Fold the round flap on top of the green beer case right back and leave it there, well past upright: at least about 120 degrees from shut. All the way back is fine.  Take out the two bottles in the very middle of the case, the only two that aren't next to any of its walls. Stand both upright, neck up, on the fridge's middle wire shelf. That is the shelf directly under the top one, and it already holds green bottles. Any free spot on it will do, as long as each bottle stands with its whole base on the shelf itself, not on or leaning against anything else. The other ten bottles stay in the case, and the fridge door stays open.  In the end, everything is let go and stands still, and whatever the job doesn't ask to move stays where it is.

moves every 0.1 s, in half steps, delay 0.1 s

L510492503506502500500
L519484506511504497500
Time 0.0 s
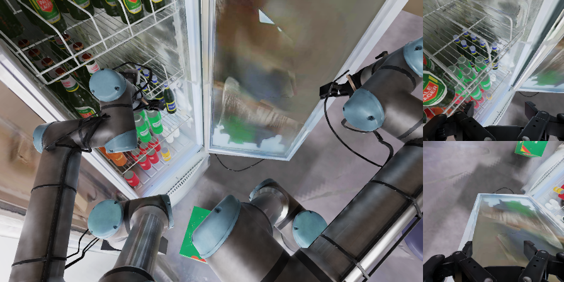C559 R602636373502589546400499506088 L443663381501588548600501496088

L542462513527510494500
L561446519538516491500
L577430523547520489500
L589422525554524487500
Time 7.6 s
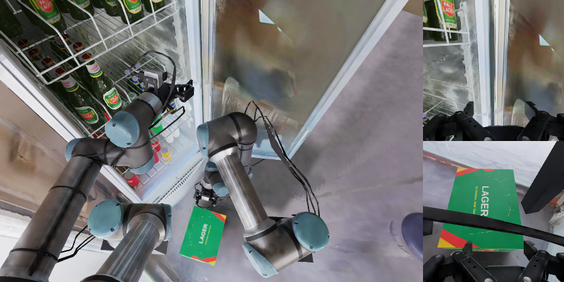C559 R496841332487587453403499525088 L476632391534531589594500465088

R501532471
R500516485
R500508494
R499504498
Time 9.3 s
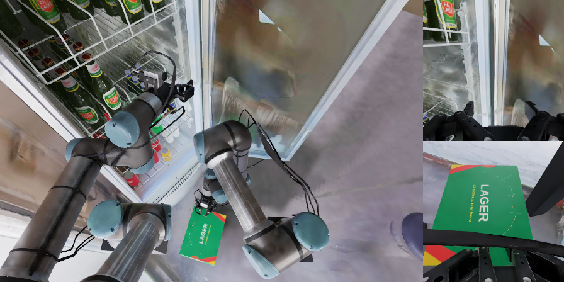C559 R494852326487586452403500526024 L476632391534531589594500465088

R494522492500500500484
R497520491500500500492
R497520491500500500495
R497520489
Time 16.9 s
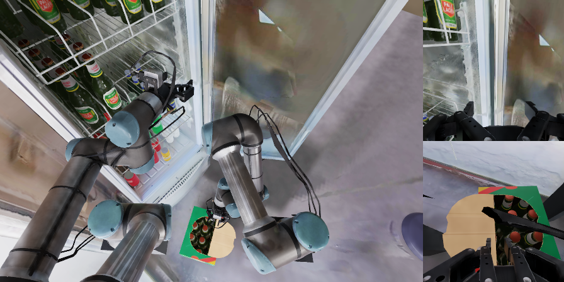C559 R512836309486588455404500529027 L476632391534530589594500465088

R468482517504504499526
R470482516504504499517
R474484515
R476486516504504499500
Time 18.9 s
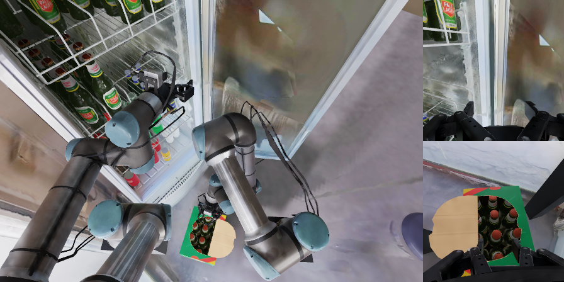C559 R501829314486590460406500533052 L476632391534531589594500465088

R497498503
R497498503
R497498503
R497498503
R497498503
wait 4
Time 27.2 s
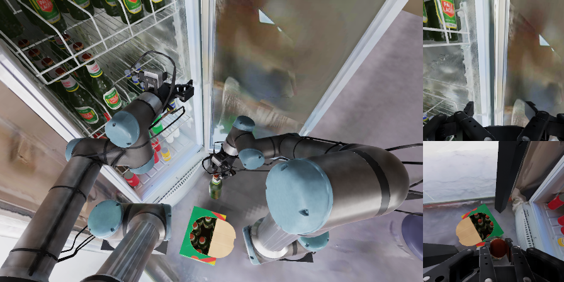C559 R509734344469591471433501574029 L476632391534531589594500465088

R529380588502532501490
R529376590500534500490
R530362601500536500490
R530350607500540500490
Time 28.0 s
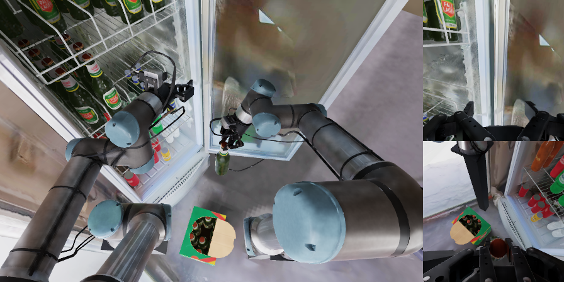C559 R516704366463591481457501590029 L476632391534531589594500465088

R501338594499542502490
R499370573499532502490
R493366571500534500490
R487360569500534500490
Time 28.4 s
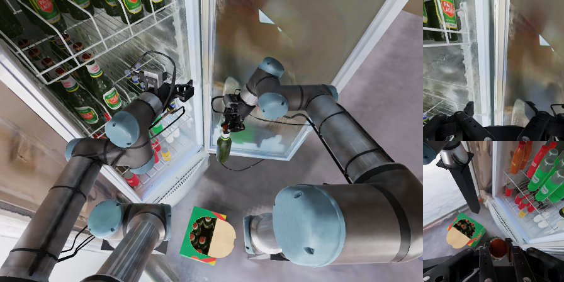C559 R516687376460591487471501596029 L476632391534531589594500465088

R476344572502538501490
R467332574502540501490
R472368556502532501490
R465364552500532500490
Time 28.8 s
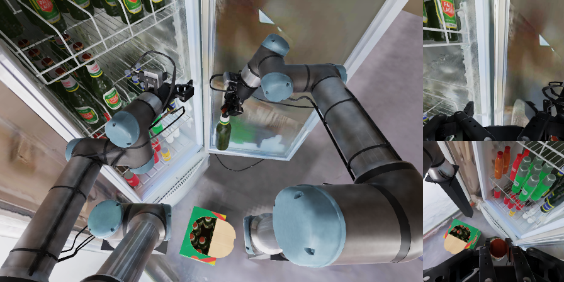C559 R514670385459591494486501599029 L476632391534531589594500465088

R460360550500534500490
R450344554500536500490
R443332556500540500490
R456368543500530500490
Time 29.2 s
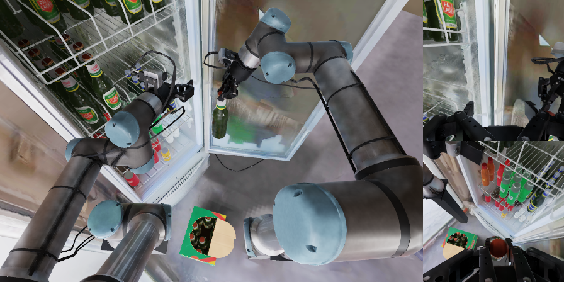C559 R509653391458591499500501600029 L476632391534531589594500465088

R451366544499532502490
R451362546501532502490
R445346550502536501490
R440334553502538501490
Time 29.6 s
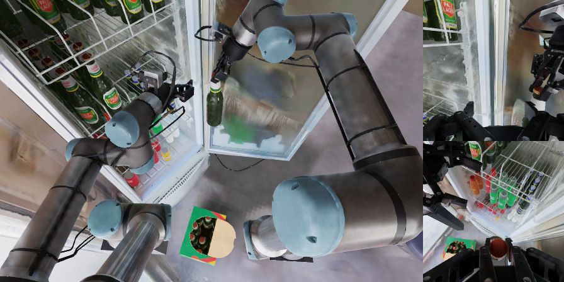C559 R503636397458591505514501599029 L476632391534531589594500465088

R452368540500530500490
R455372538500530500490
R455376538500528500490
R462392535500526500490
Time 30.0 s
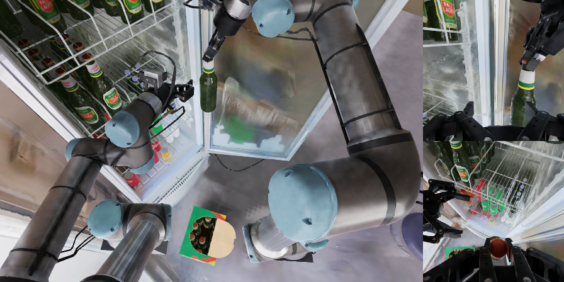C559 R497619403460591511528501596029 L476632391534531589594500465088

R468408530500522500490
R478436518502514501490
R486460510502508501490
R492478506
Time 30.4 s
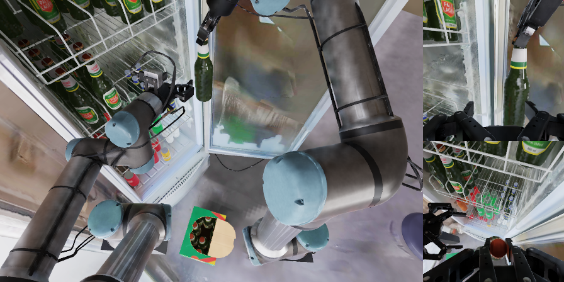C559 R493608406461591515536501593029 L476632391534531589594500465088

R497488503
R499492502
R499494502
R500496500
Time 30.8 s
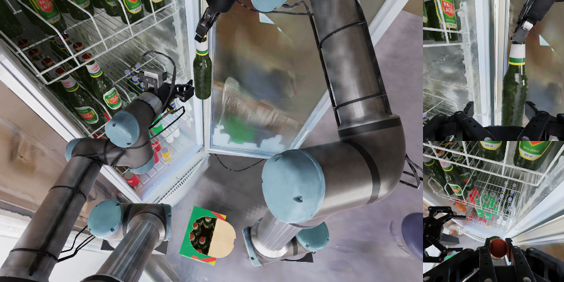C559 R493606407461591516537500593029 L476632391534531589594500465088

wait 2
L509500513500502500500
L535498542500506500500
L572502578499514502500
L609514609500518500500
L633528620500522500500
L625532605500518500500
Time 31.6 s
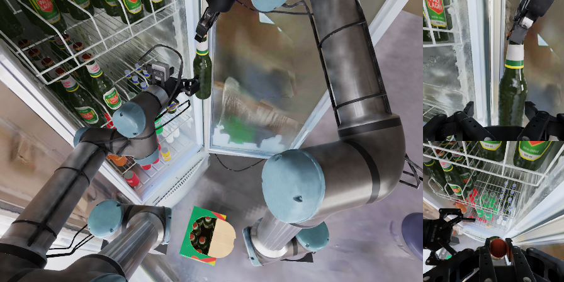C559 R493606407461591516538500593029 L485633401538531587591500460088

L594528575500514500500
L561520546500508500500
L533512523
L517506512
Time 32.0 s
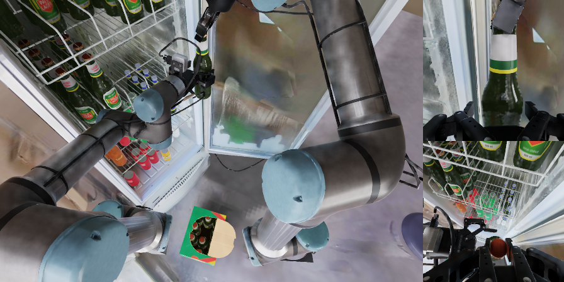C559 R493606407461591516538500593029 L495636409543531585589500455088

L509502505
L503500503
hold
L502498501500500500460
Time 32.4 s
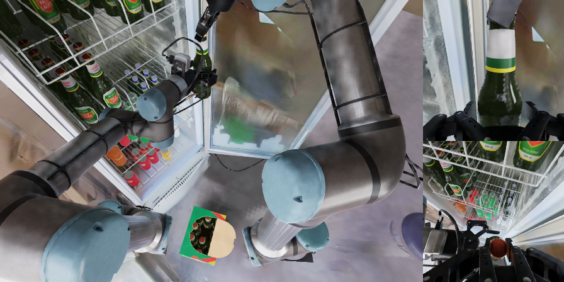C559 R493606407461591516538500593029 L497636410543531585589500454088

L502498501500500500460
L502498501500500500460
hold
L502500501500500500460
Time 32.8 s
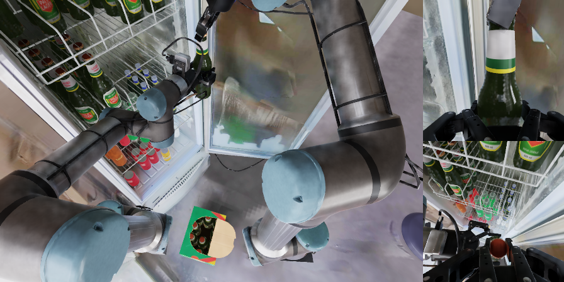C559 R493606407461591516537500593029 L497636410543531585589500455069

L502500501500500500460
L502500501500500500460
L500500500500502500460
R500500500498500499524
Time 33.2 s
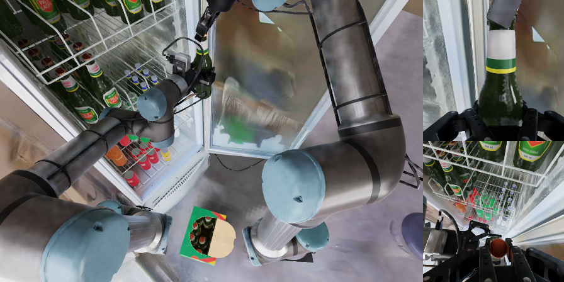C559 R493606407461591516538500593029 L497636410543531585589500455067

R500500500498500499524 L500498500
R512500495498500499524 L492498506503490503490
R521498492500500500524 L481498515509478505490
R529500488500500500524 L473498519511470505490
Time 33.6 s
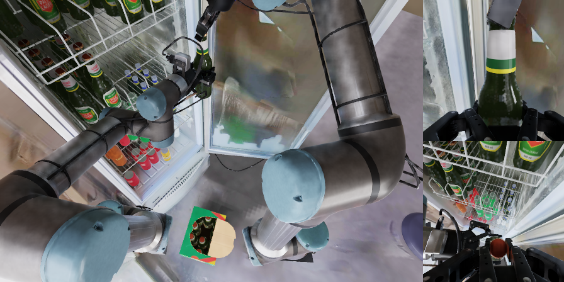C559 R493605407461591516538500593045 L496637410542531585590501456067

R538502484498500499507 L470490524517464507490
R541502483 L467488526519460508490
R541502483 L465488525519460508490
R543502482 L465488525519458508490
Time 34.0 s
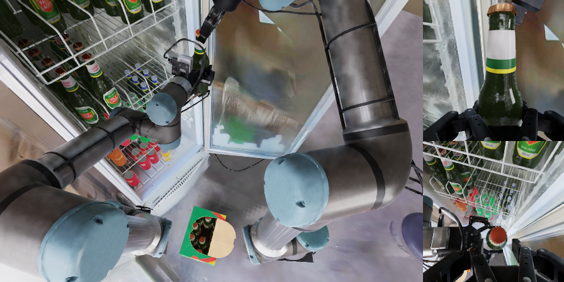C559 R497605405461591516538500593053 L493636413529527592595505468067

R543502482 L463488524519458508490
R543502482 L465488525519460506490
R543502482 L463488524519458506490
R546502480 L463488524519458508490
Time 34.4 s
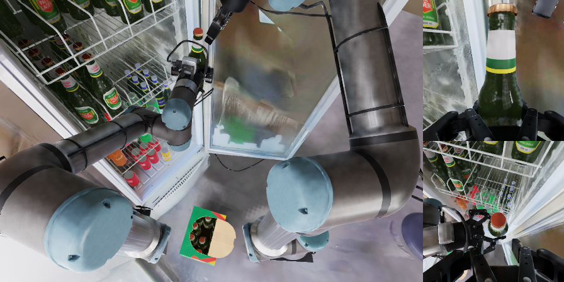C559 R502604403461591516538500593053 L489636416512521597598511486067

R543502482 L465488525519458508490
R544504480 L463488524519458508490
R544504480 L463490524519458508490
R542506479 L466490523517460507490
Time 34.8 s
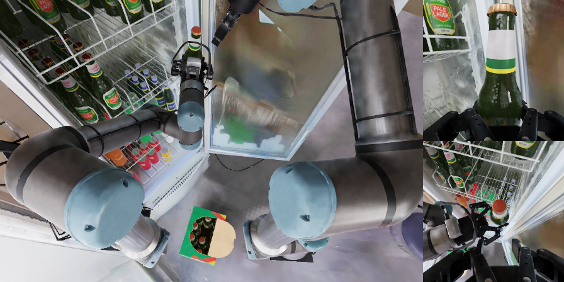C559 R507604401461591516538500593053 L485635420494514599599514504067

R542508477 L464490522519458508490
R542510477 L463490524519458508490
R541512477 L466490523519460508490
R539516476 L465494525515466505490
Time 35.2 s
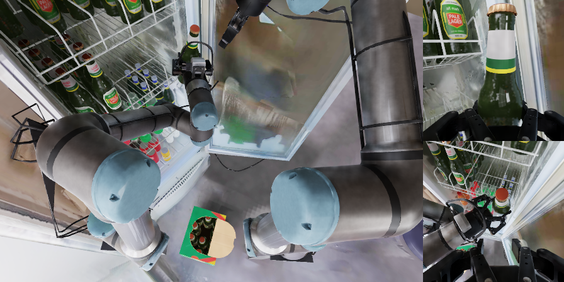C559 R512604398461591516538500593053 L480633423477506597596517522067

R537520474 L467496526512472502490
R537524474 L467498527508478500490
R536526471 L466498529509482499490
R536526471 L466498529507482498490
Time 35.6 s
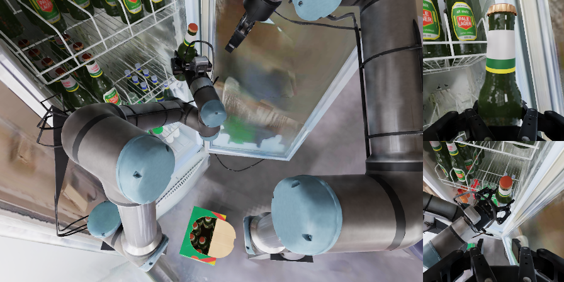C559 R516605395461591516538500593053 L477633426464501593592517535067

R530522478 L472498525506486500490
R526526477 L472498525504490499490
R524530476 L472498525504494499490
R522534475 L469498526
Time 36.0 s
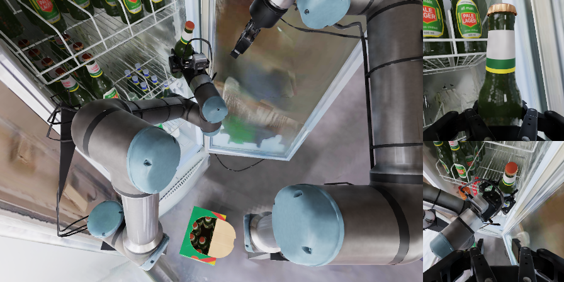C559 R520607392461591516538500593053 L473633429459499591590516541067

R521538473 L466496529502496499490
R521538471 L466496529
R521538473 L467496527
R519538472 L467498527
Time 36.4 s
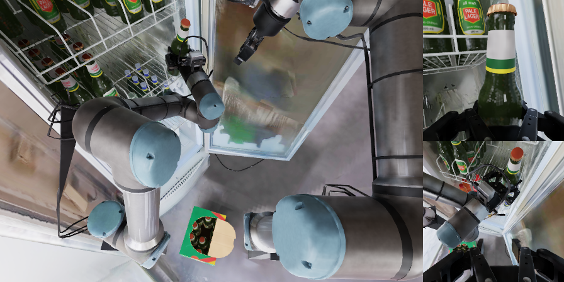C559 R523611389461591516538500593053 L469633432458498591589515542067

R516540474 L466498529501498498490
R516542474 L466498529
R515544471 L465498531501496498490
R515544471 L465498531
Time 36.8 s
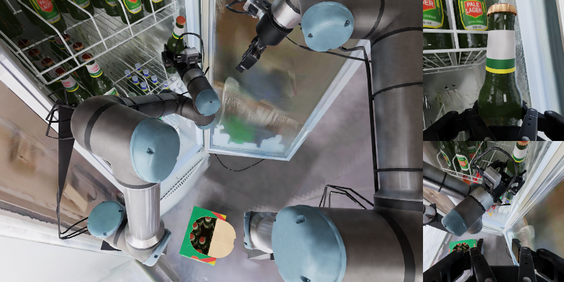C559 R525616386461591516538500593053 L465633436457498590589514543067

R514542473 L466498529
R514542473 L469504526
R514542473 L470510524
R514538475 L475514520
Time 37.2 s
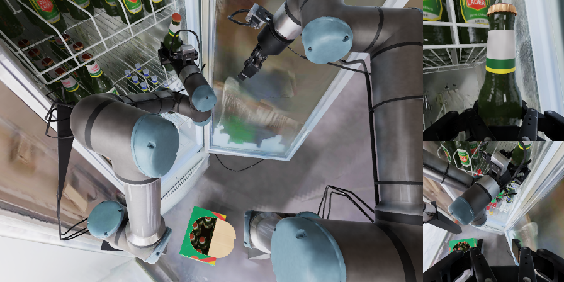C559 R526620383461591516538500593053 L462633439456499590589514544067

R512540474 L481522515
R512540474 L487530509
R513542472 L490538505
R514544473 L493542502
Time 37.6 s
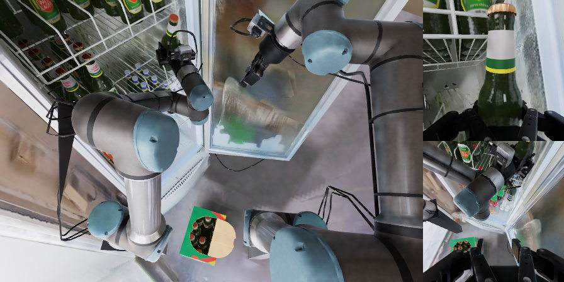C559 R528624380461591516538500593053 L460636441456498590589514544067

R515544471 L496542501
R514538475 L496536501
R514538475 L492532506497500495490
R512538474 L486526510494500492490
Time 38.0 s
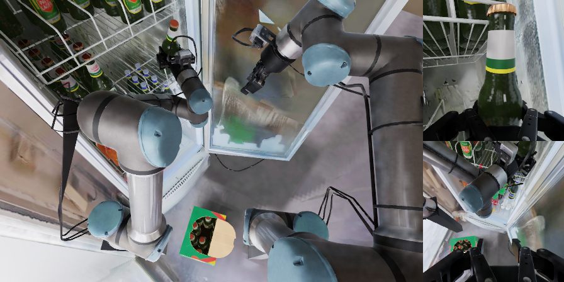C559 R529628376461591516538500593053 L459640441456498590589514544067

R511538476 L484522512491500489490
R511538476 L478516516486500483490
R511538476 L476508518483498480490
R511536476 L473506519482498478490
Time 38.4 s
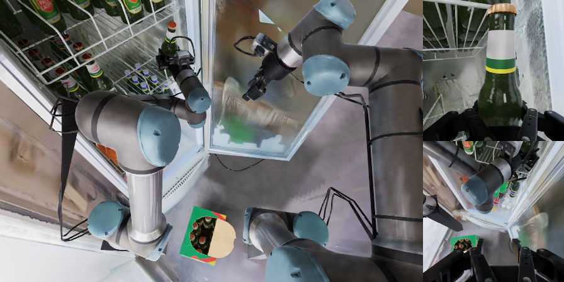C559 R531632373461591516538500593053 L458644443456504590589512544067

R511536478 L473504519482498478490
R510530482 L477502514484500483490
R509528484 L479502513486500483490
R508526486 L480504511488500484490
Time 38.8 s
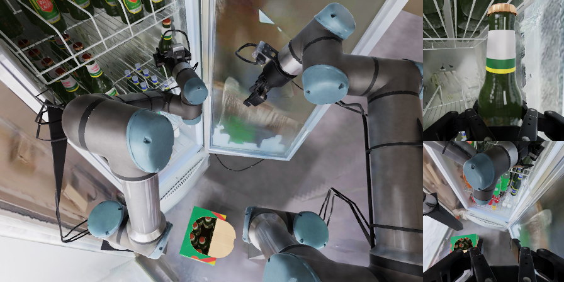C559 R532636371461591516538500593053 L455644446456515589590508543067

R508524486 L482504511488500486490
R508524486 L482504511490500486490
R507522485 L483504509490500486490
R506522487 L484504510491500487490
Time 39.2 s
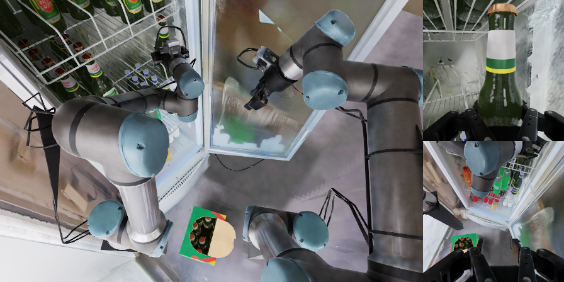C559 R533638369461591516538500593053 L453645447457522588590504543067

R506520487 L485502508491500489490
R505518491 L488502507493500489490
R505516491 L490500505494500492490
R504516493 L493500504497500495490
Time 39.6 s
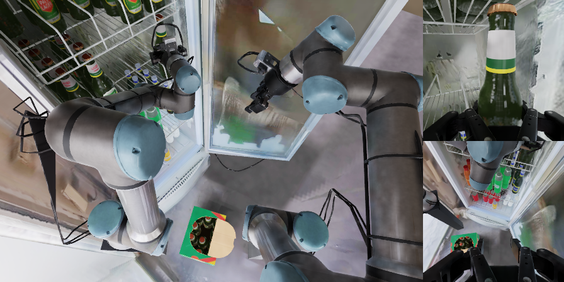C559 R534640368461591516538500593053 L451647448459528587590502543067

R504516493 L495500503
R504514493 L495500503
R504514493 L495500503501498498490
R504512493 L496500501
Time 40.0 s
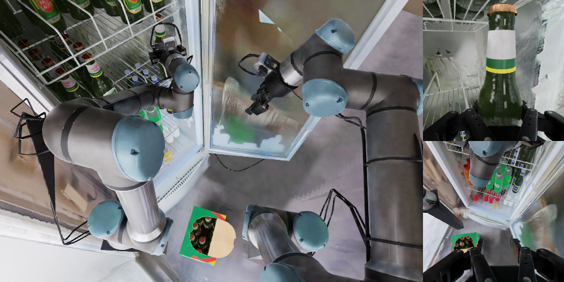C559 R534641367461591516538500593053 L451647449459529586591501542067

R502512492 L496502501
R502512494 L496502501
R502512494 L496502501499500498490
R504512495 L495502503
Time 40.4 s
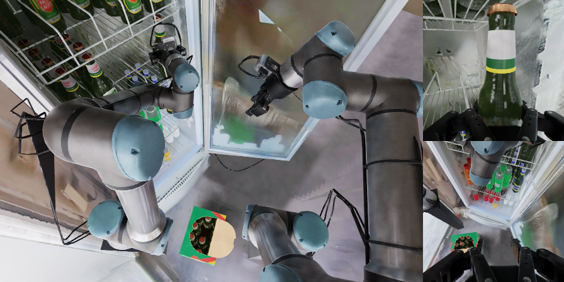C559 R534642367461591516538500593052 L451647449459530586590501543067

R504512495 L495502503
R504512495 L496500501
R504512493 L496502501
R502512492 L498502501
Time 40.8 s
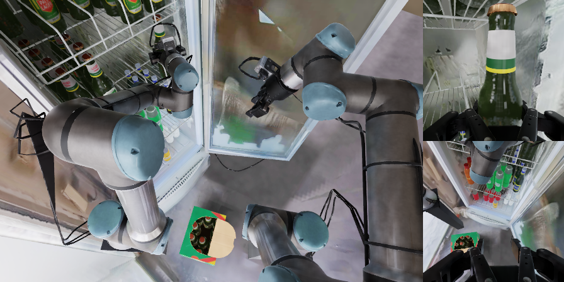C559 R535642366461591516538500593052 L451648449459531586590500543067

R502512494 L498502499
R501510496 L498502499
R501508498
R501506498
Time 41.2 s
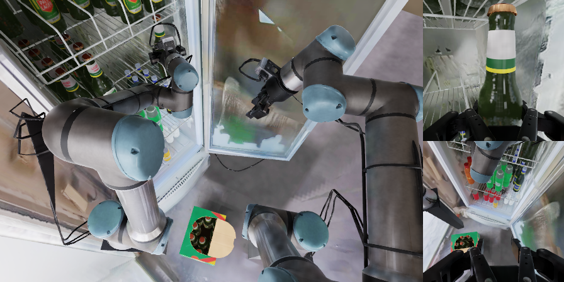C559 R535643366461591516538500593052 L450648449459531586590500543067

R501506498
R501506498
R501506498
R502504499
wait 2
L498502499498500499521
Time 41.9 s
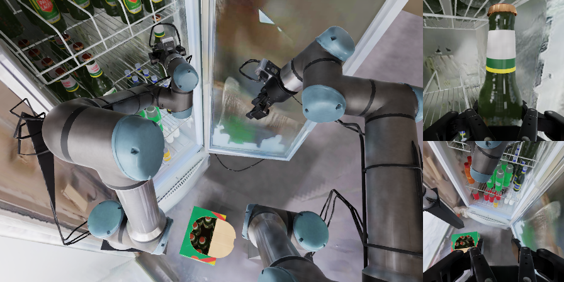C559 R535644365461591515538500593052 L450648449459530586590500543067

L498502499498500499521
L498502499498500499521
L500502500498500499521
L500498500500500500515
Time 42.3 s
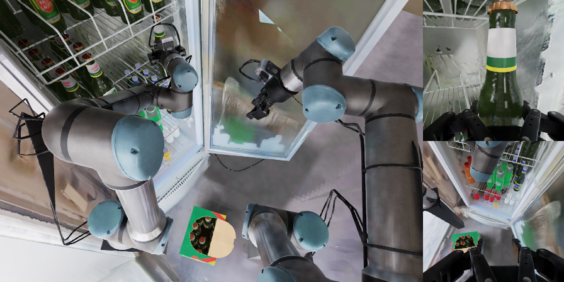C559 R535644365461591515538501593052 L450648449459531586590500543080

L502496501
L502496501
L502496501
L502496501
L502496501
L502496501
L502496501
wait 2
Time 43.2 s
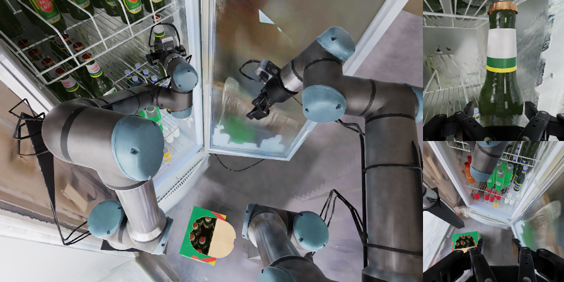C559 R535644365461591515538501593052 L450648449459531586590500543087

L501496496500502500500
L502486486498508499500
L507472469496518499500
L514458446492530498500
L523446419492542498500
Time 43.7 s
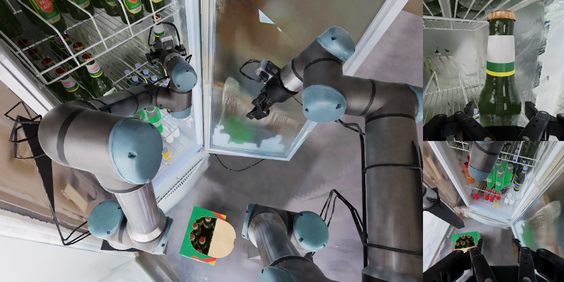C559 R535644365461591515538501593052 L451646448462531587592500540087

L535438392492554498500
L548436362492562498500
L564440338494568498500
L577448316499572498500
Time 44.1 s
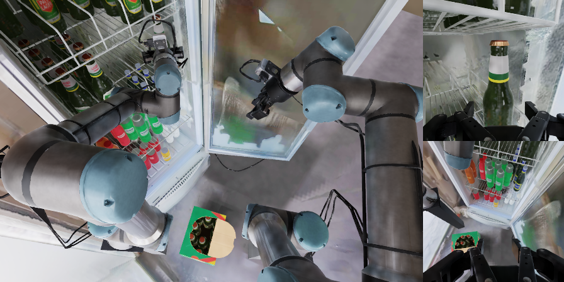C559 R535644365461591515538501593052 L455638436481534592598500520087

L587460303501572498500
L595472299504572499500
L595486305506566500500
L590496321506560500500
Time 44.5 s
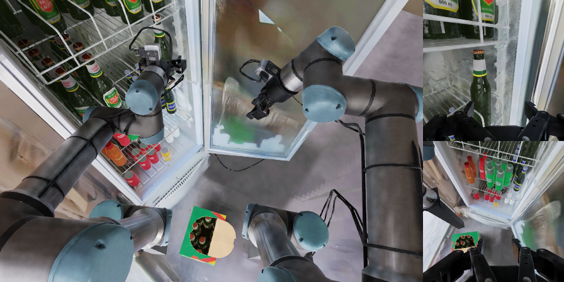C559 R535644365461591515538501593052 L465632414510534593599499490087

L578504348506550500500
L560508386506536500500
L539508426504524501500
L521508458502512501500
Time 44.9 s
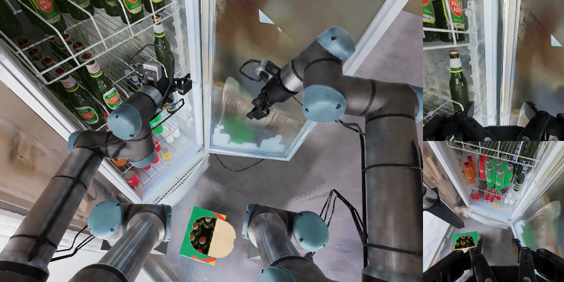C559 R535644365461591515538501593052 L475631394531531590594500467087

L511506478500506500500
L503506490
L502506494
L501506498
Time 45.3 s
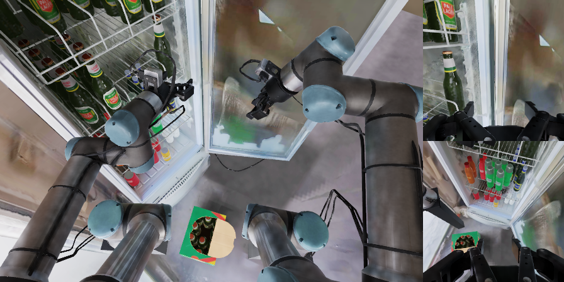C559 R535644365461591515538501593052 L476631391533531589594500465087

L501506498
L500506500
L498506499
L498506499
L498506499
L498504499
L500504500
L500504500
L500504500
L500504500
L500504500
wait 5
